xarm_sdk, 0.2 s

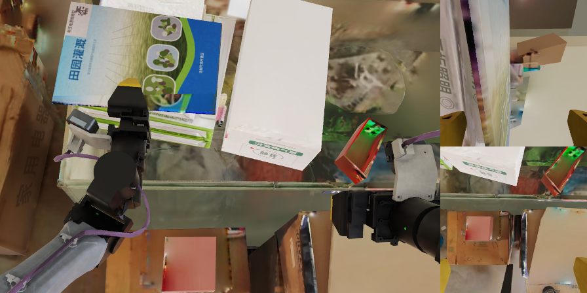R 280 -302 305, 46 2 -89, 1 -100 -2, 93. L 496 55 223, 100 -6 1, -1 1 100, 75. Camera 148 -8 856, 37 -12 -92, -5 -99 11
right.set_servo_cartesian([280.2, -302.3, 305.4, -178.9, -27.5, 0.1])
right.set_gripper_position(850)
left.set_servo_cartesian([496.3, 54.5, 223.5, 89.2, 0.3, 86.6])
left.set_gripper_position(687)

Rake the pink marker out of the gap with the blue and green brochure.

left.set_servo_cartesian([508.6, 50.9, 211.9, 91.1, -0.5, 85.5])
left.set_gripper_position(683)
